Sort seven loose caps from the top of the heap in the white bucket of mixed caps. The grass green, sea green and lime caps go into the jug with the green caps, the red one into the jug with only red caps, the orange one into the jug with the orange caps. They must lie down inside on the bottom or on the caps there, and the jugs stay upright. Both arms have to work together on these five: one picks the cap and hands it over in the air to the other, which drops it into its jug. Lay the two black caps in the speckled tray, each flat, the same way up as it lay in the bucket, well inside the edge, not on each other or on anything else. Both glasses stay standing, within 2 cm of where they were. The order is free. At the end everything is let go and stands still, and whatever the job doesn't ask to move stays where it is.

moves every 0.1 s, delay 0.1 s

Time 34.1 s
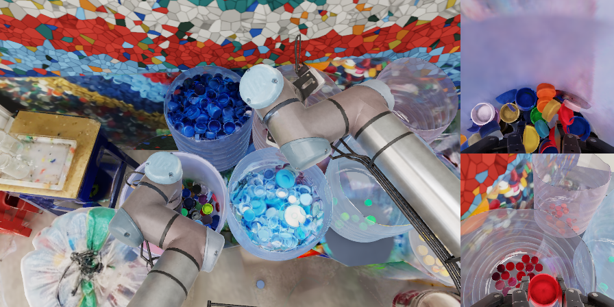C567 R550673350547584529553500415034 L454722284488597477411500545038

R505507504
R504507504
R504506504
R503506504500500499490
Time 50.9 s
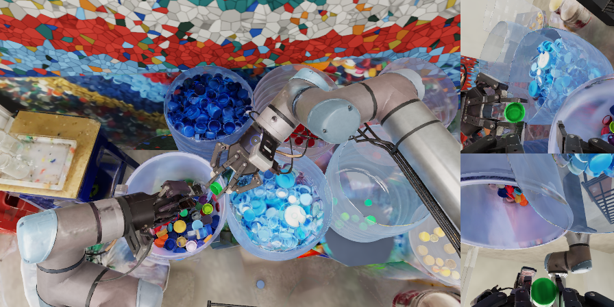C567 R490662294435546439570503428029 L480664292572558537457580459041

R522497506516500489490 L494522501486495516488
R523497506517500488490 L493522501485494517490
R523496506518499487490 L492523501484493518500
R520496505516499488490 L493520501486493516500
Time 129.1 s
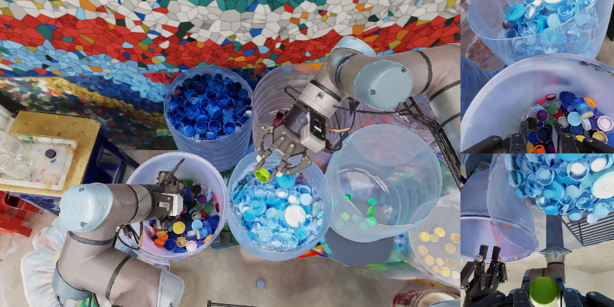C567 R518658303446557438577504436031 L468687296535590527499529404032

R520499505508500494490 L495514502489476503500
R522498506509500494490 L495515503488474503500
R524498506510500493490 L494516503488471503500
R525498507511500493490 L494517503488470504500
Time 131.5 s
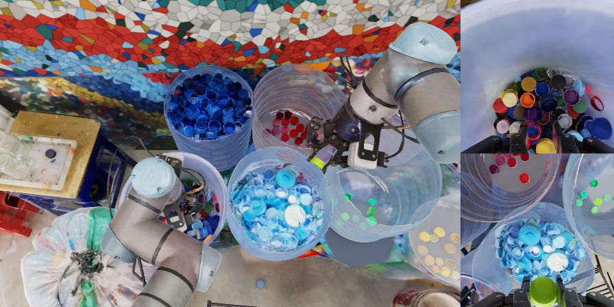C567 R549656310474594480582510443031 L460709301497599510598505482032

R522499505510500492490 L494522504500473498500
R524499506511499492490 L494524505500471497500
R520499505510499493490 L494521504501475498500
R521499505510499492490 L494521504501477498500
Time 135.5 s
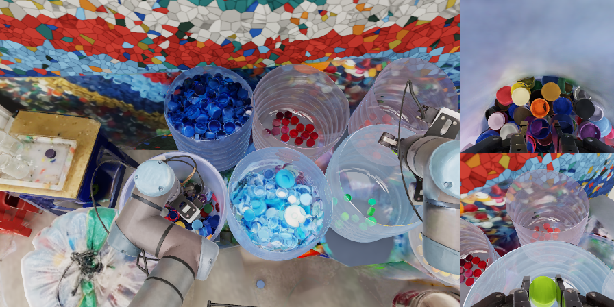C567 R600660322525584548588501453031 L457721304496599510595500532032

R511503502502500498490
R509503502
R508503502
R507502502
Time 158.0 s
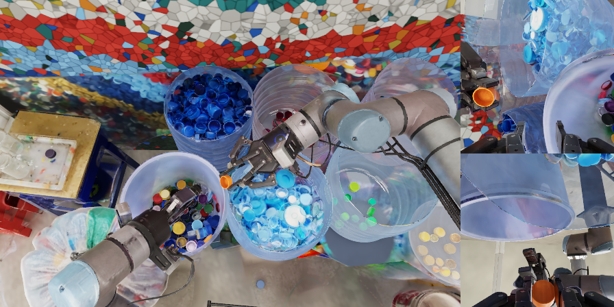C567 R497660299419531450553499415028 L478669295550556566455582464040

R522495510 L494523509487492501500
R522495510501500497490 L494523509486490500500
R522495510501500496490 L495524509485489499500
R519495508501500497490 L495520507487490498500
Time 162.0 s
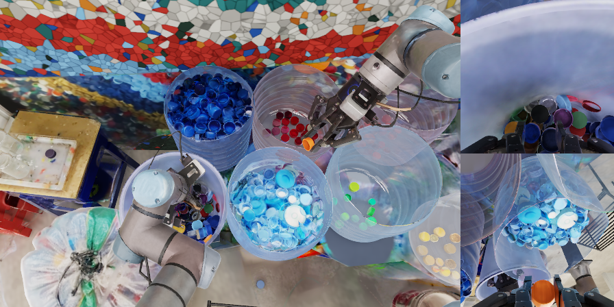C567 R545654320445572457545482413028 L469718311512596526567512426040

R520499509502501492490 L498512500499495499500
R521499510502501491490 L499509499499497499500
R522499510502501490490 L499506499
R523499511502501490490 L499504498
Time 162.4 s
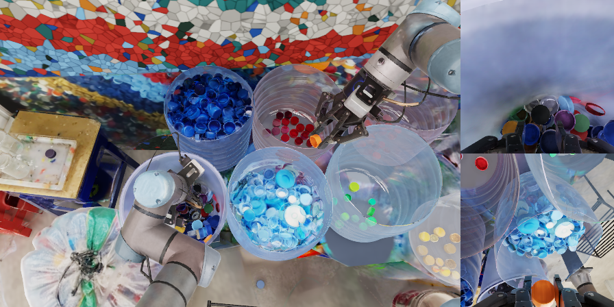C567 R549654322450576459543481412028 L469720311512596526570510429040

R523499511502501490490 L499503498
R524499511503502490490 L499503498
R520499509502501491490 L499502499
R520499509503502491490 L499502499
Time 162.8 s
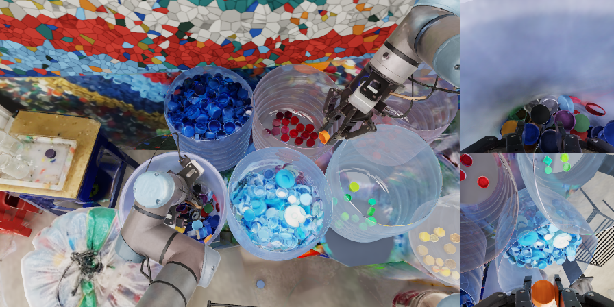C567 R555654325456581460541479411028 L469721311512596526571510430040

R520499510503501491490
R521499510503502490490
R522499511503502490490
R522499510502502490490
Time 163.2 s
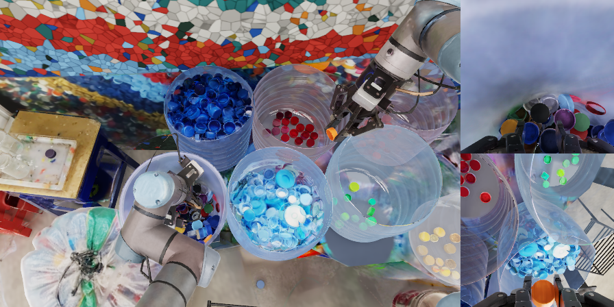C567 R559654327462585463538478410028 L468722311512596525571510430040

R520499510502501491490
R519499509502501492490
R515499507502501494490
R513500507502501494490
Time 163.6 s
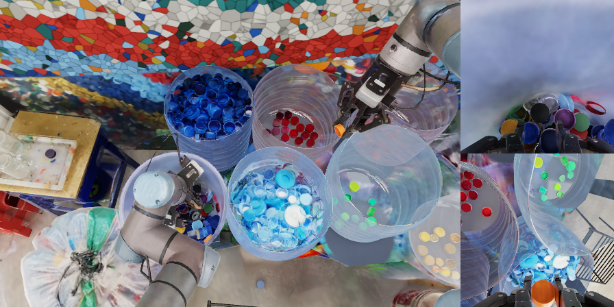C567 R564654329468588465536477410028 L468722311512596525571510430040

R512500506502501494490
R512500506502501494490
R511500506502501495490
R510500506502501495490
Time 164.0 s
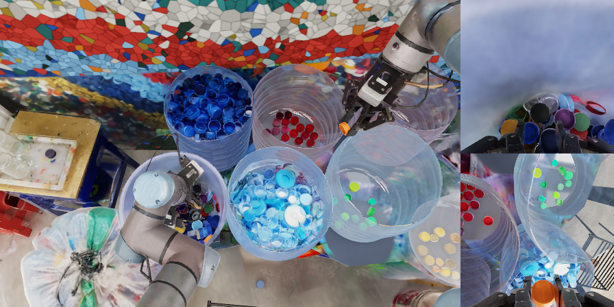C567 R567654330472590466534476409028 L468722311512596525571510430040

R510500505501501496490
R509499505501501496490
R508499504501501496490
R508499504501501497490
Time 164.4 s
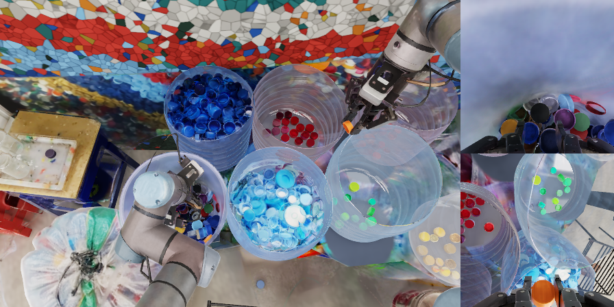C567 R569654331475591467532476408028 L468722311512596525571510430040

R507500504501500497490
R506500504
R506500504501500497490
R505500504
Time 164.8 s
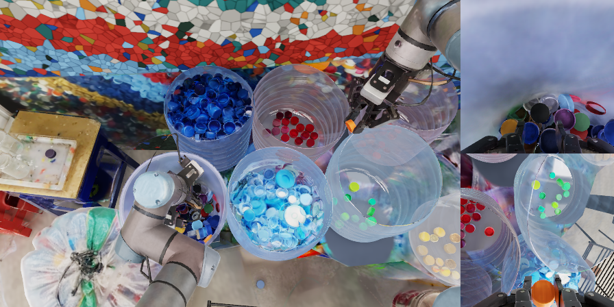C567 R571654332477592468532476408028 L468722311512596525571510430040

R505500503
R504499503501501498490
R504499503
R504499503501501498490
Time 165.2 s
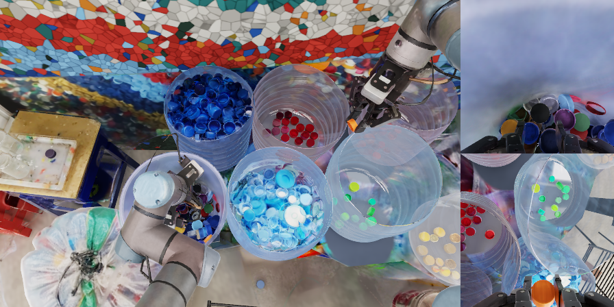C567 R572654332479592468531476408028 L468722311512596525571510430040

R505499503
R505499503501501498490
R505499503
R505499503501500498490
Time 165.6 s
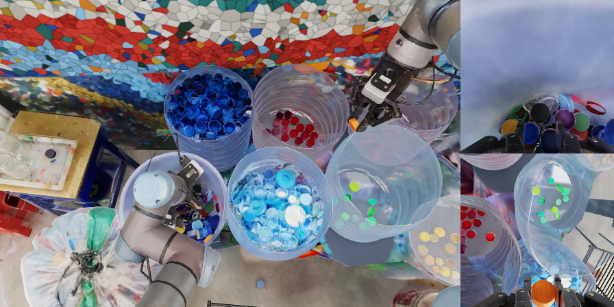C567 R573654333480593469530476408028 L468722311512596525571510430040

R504499503
R503499502
R502500502
R501500502
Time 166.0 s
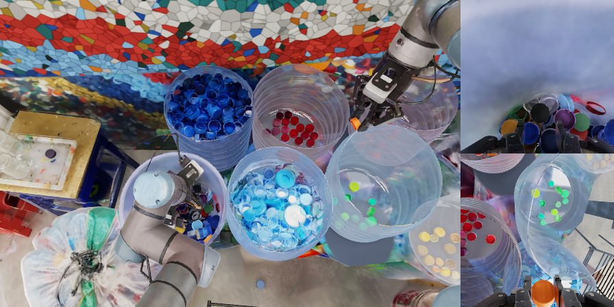C567 R574654333481593469530476408028 L468722311512596525571510430040

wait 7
R505500502501501497490 L501503502
R511500504502501494490 L502507505500498500500
R511500504502501495490 L502507505
R514500505502501493490 L503510507500497501500
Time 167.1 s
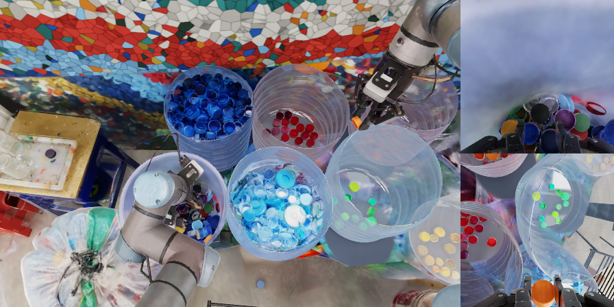C567 R575654334483594470529476407028 L469722311512596525571510430040

R517499507503501492490 L503512508500497501500
R519499508503502491490 L503513507
R521499509503502490490 L502514506
R517500507503501493490 L502511504
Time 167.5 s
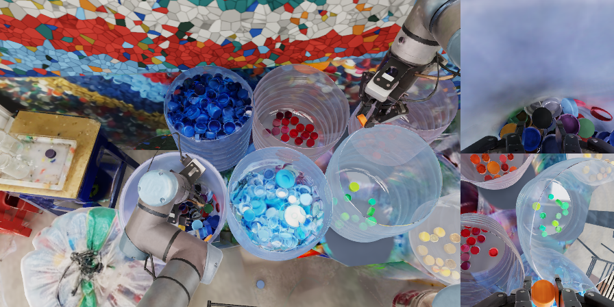C567 R579654336489596473526476406028 L469724313511596526572510432040

R517500507503501492490 L501510503
R518501507503501492490 L501510503
R520501507503502491490 L501511503
R522501508503502490490 L502512504
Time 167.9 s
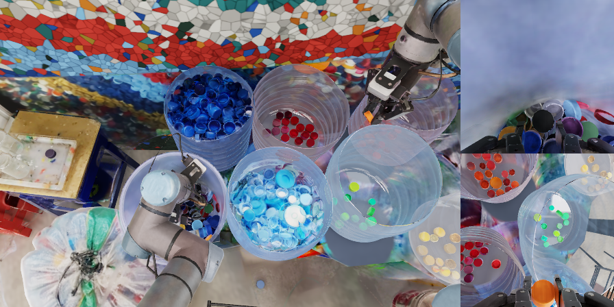C567 R583654338495597476524477406028 L469727314510596526573510432040

R523501508503502490490 L502512504
R523501508503502490490 L501512503
R524502508503502490490 L501511503
R524502509503502490490 L501511503
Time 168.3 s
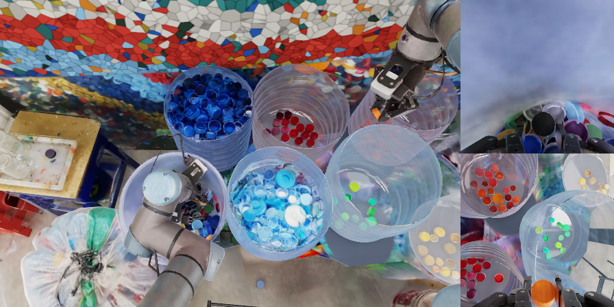C567 R589654340502598478520478405028 L470729314510596526573510432040

R519502507503501493490 L501509502
R519502507503501493490 L500507501
R519502507503501493490 L500505501
R521502507503501492490 L500503500500500500460
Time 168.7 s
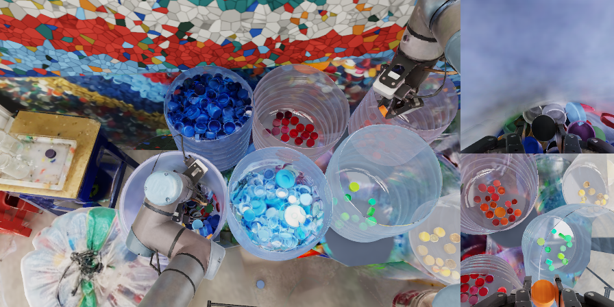C567 R593655342509598481518480404028 L470731315510596526573511432040

R522501507503502491490 L500502500500500500460
R518501505503501493490 L500502500500500500460
R518501506503502493490
R519501506503501492490 L500501499499500500471
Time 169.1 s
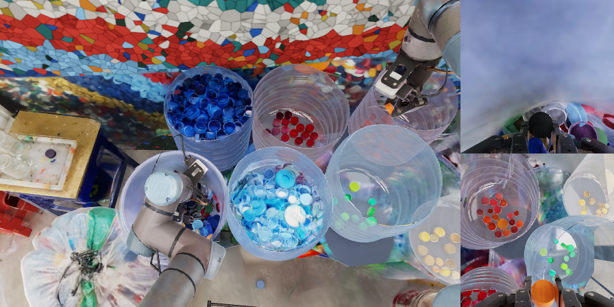C567 R598655344515597484516481403028 L470731315510596526573511432029

R521501507503502492490 L500500499500500500471
R522502508503502491490 L500499499500500500471
R518501506503501493490
R518502506503501493490 L499493499500499499490
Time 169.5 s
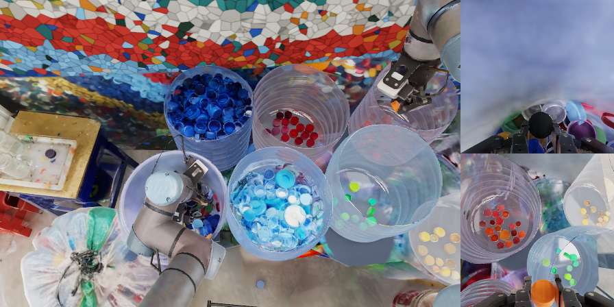C567 R603655346521597486513483402028 L470732315510596526573510432029

R519503506503501493490 L499487499500498499490
R521503507503501493490 L498481498500497499490
R522503507503502492490 L498478498500496499490
R523503508503502492490 L498475499500496499490
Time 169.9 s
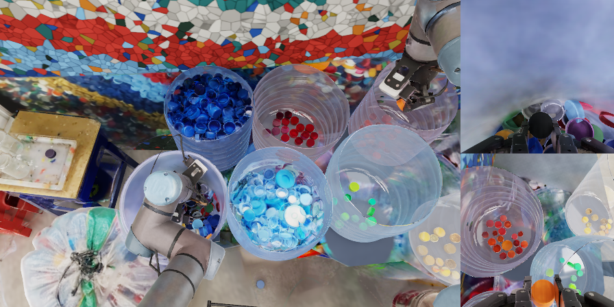C567 R607656348527596488512485402028 L470730314510596525574510433029

R524503508503502492490 L498474499500496499490
R523503508503501492490 L498475499500496499490
R523504508503501492490 L496475498499492498490
R523505508503501492490 L494476497499489497490
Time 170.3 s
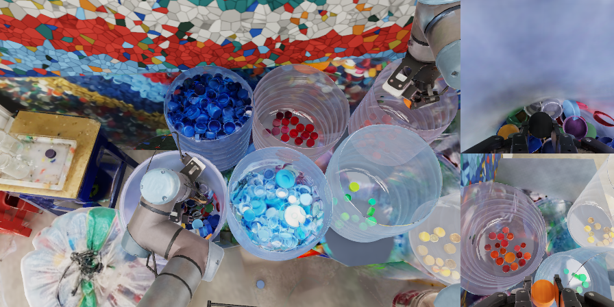C567 R612657351533594491509487401028 L469725314510596525576509436029

R523505508504501492490 L493476496498486496490
R521505507503501493490 L493477496498485496490
R522505507503501493490 L492477496497483496490
R522505507503502493490 L491477496497482496490
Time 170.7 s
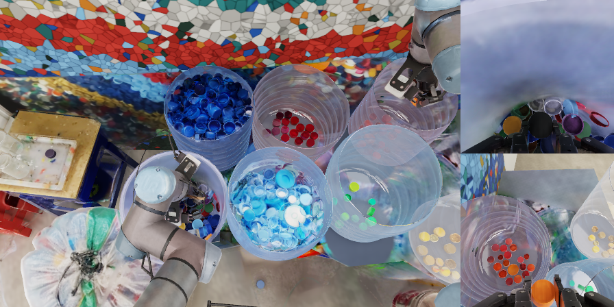C567 R618658353539592493508489401028 L468719312510596525582506444029

R522505507503502493490 L490478496496481496490
R522506507503502494490 L489478496495479496490
R522507508503501494490 L488477496495477497490
R520507507503501495490 L489479497495479497490
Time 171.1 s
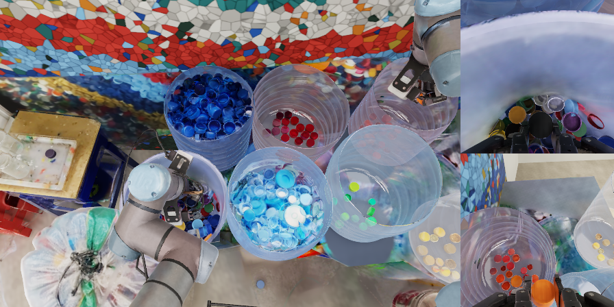C567 R623659355544590495506492400028 L465715311509597523590501457029

R520508507503501494490 L488479497495478497490
R521508507503501494490 L488479497495477497490
R519507506502501495490 L489481498495479498490
R519508506502501495490 L488481498495477498490
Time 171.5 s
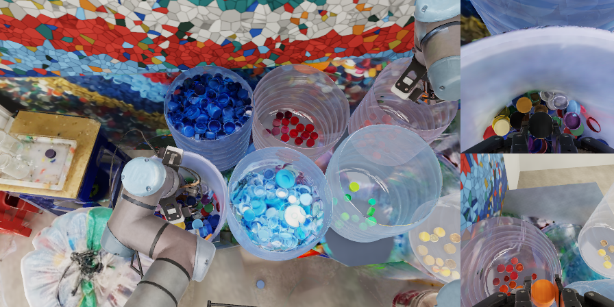C567 R627660357548588498505495400028 L463710310508598520597497475029

R519509507502501495490 L488480498495476498490
R517509506502500496490 L489482498496478499490
R518509506502500495490 L488481498495477499490
R519510506502500495490 L487481498495476499490
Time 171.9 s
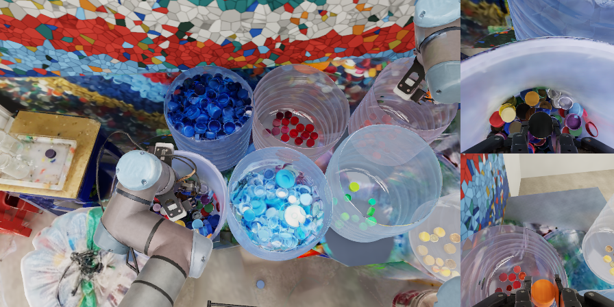C567 R632662359551586499504497400028 L460706309506598517600495494029

R517509505501500496490 L488483498496479499490
R517510506501501496490 L488482498496478499490
R518511506501501497490 L487481498496476500490
R516511505501501497490 L488483499496479500490
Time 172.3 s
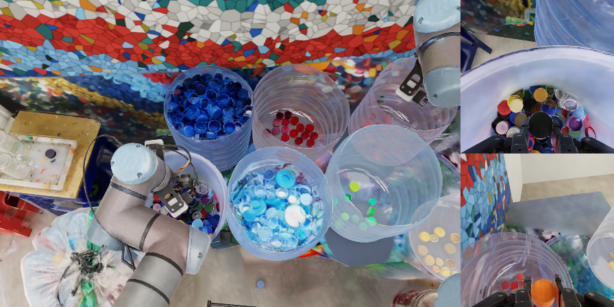C567 R636664361554584501503498400028 L457703308504599513599495513029

R517512506501500497490 L487482499496477500490
R517512506501500497490 L487481499496477500490
R515511505 L488483499496479500490
R516513505 L487482499496478501490
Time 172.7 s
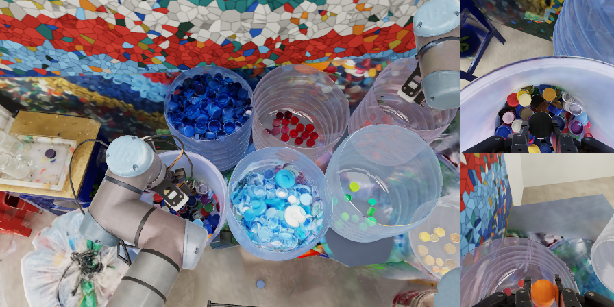C567 R640667363556583501503500400028 L454699307501599510595495531029

R516515505 L486481499496478501490
R515515505 L487482499497479501490
R515516505 L486481499497478502490
R516516505 L486481499497478502490
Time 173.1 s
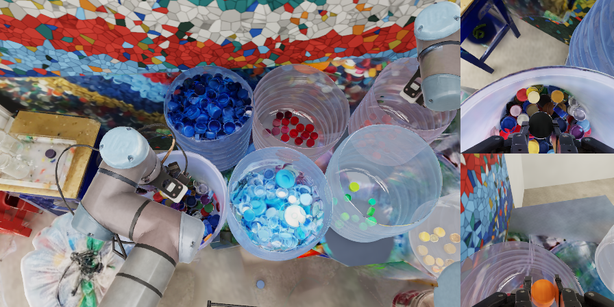C567 R643669364557582502503500400028 L451695307499600506588498548029

R513514504 L488483499497482502490
R510511503 L487483499498482502490
R506507501 L486482499498483502490
R503505500 L485482499498482502490
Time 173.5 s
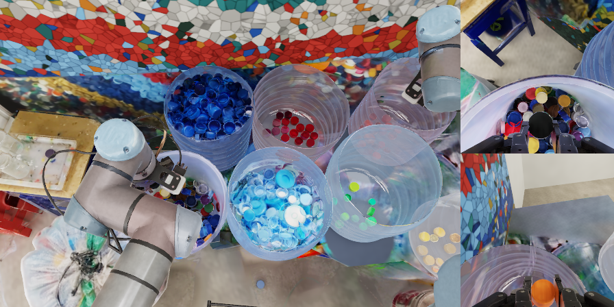C567 R646672365557582502503500400028 L448691306497600503579500562029

R502503500 L484480499498482502490
R501502499 L488484500498486502490
R501502499500500500521 L487484500499488502490
R500501499500500500521 L487484500499489502490
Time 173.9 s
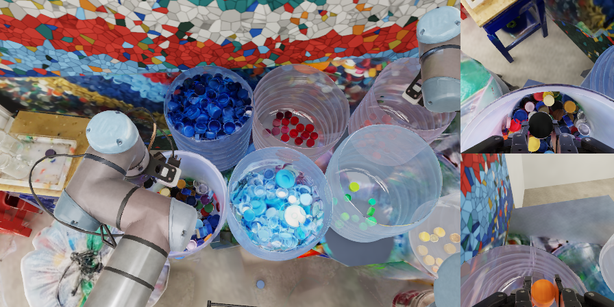C567 R647673366557582502503500400028 L445687306495600501569503572029

R500501500500500500521 L486483500499492501490
R500500500500500500521 L484482500499494501490
R499499500500500500519 L488485501500496501490
L487485501
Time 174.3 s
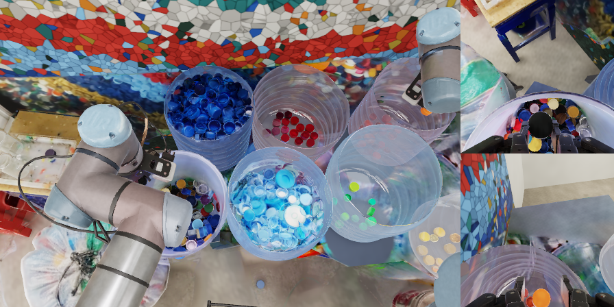C567 R647674365557582502503500400047 L441684305494600499564505577029

L487484501
R498493500 L486482501
R496488500 L485482501
R494482501 L485481501
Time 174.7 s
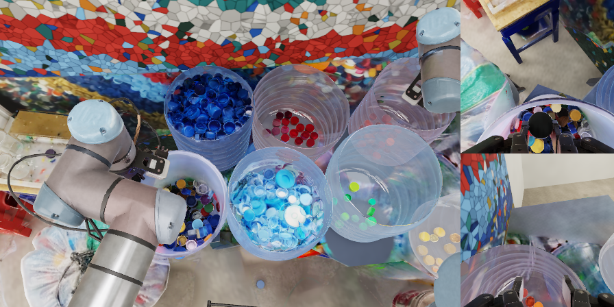C567 R647674365557582501503500400049 L438680305493600499562505578029

R492478501 L485482502500500501490
R492475500 L486482502
R493478500 L488484502
R494481500 L491488502
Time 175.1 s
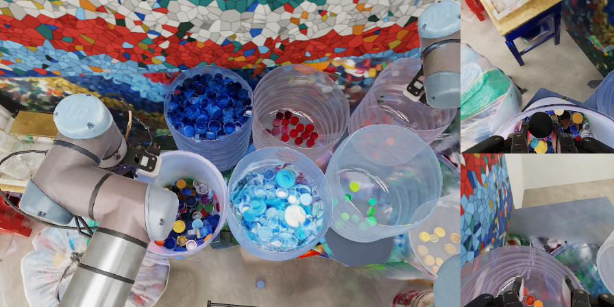C567 R645669365557582501503499400049 L435677305493600499562506578029

R495483500 L494492501
R495485500 L497495501
R496487500 L498497501
R496488500 L499498501
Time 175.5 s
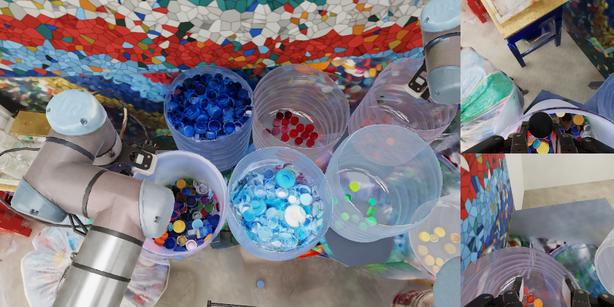C567 R644666365557582501503499400049 L433675305492600499562506578029

R496489500 L499498501
R497490500 L500498501
R497490500
R498491500
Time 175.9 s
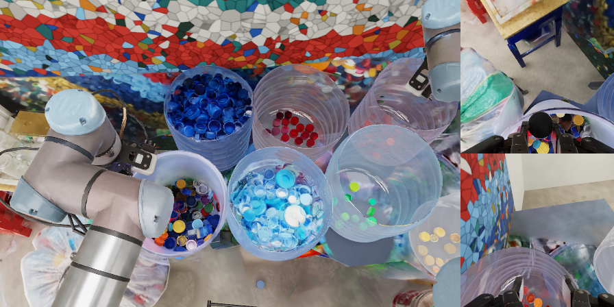C567 R643664365557582501503499400049 L433674305492600499562506578029

R498492500
R498492500
R498493500
R498493500
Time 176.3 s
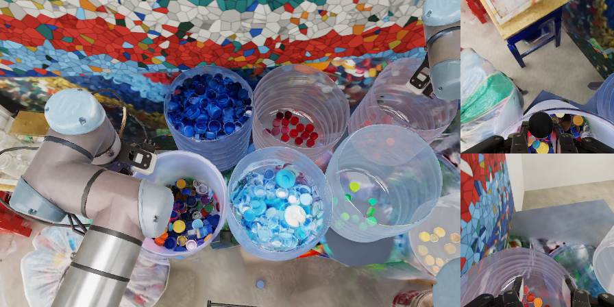C567 R643662365557582501503499400049 L433674306492600499562506578029

R498493500
R498494500
R498494500
R498494500
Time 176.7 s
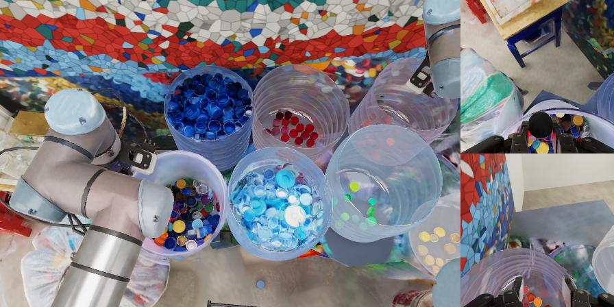C567 R642661365557582501503499400049 L433674306492600499562506578029

R498493501
R498493501
R498493500
R499495500
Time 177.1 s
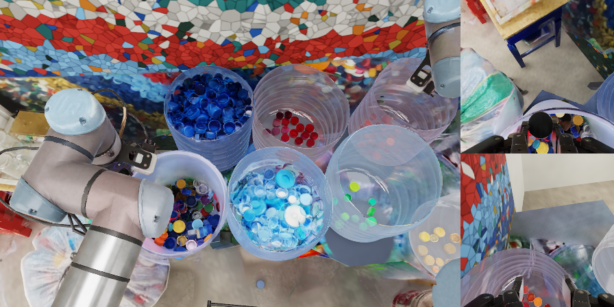C567 R642660365557582501503500400049 L433674306492600499562506578029

R499496500
R499497500
R499497500
R500497500
R500498500
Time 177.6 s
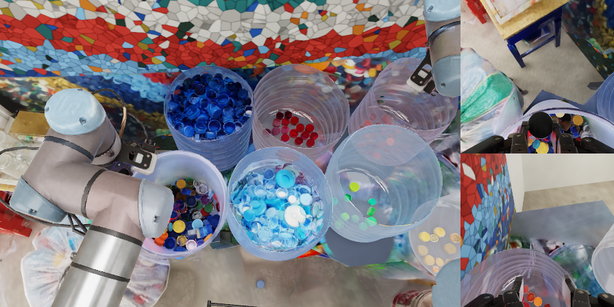C567 R642659365557582501503500400049 L433674306492600499562506578029

hold
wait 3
L491506509501499501490
L466523530502496503490
L426549558503491505490
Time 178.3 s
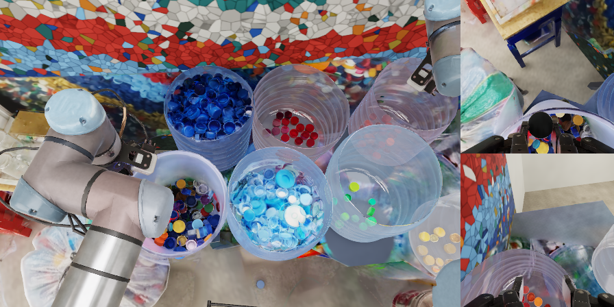C567 R642659365557582502503500400049 L433674306492600499562506578029

L378580583503486508490
L391570571503488507490
L415554552502491505490
L389571551502489507490
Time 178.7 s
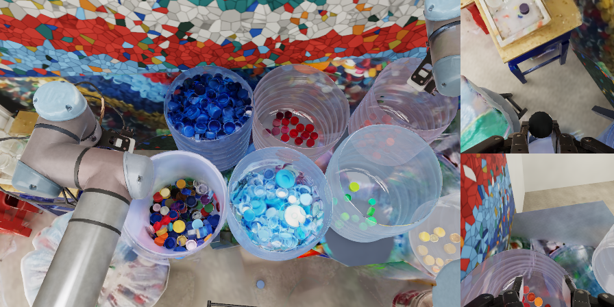C567 R642659365557582502503500400049 L411688321487599500555507583029

L414555537501491505490
L371582541502487508490
L397566529501490506490
L369584525501488508490
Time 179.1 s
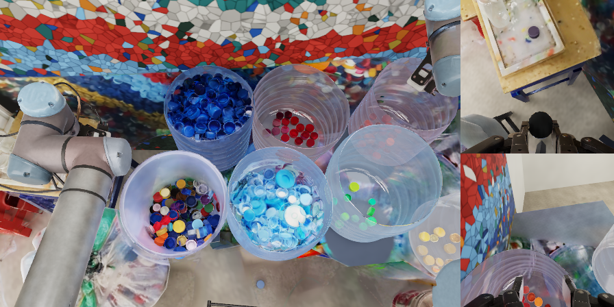C567 R642659365557582502503500400049 L387704331482598500547509588029

L399565516501491506490
L389572509500490506490
L405562504500491505490
L429547501500493504490
